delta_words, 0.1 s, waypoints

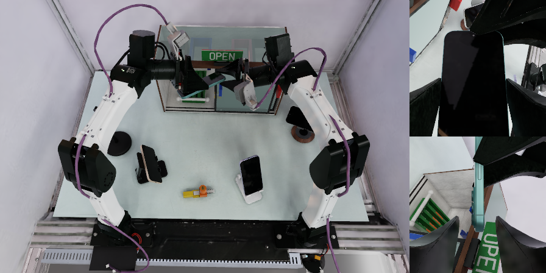R 40 615 571, -95 30 4, -27 -91 33, 41. L -23 616 558, 93 26 24, 34 -46 -82, 71. Camera 955, -2 86 51, 100 2 0

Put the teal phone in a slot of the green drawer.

R left 15 down 2 away 5 tipaway 0 close 1 L up 1 tipaway 0 close 40
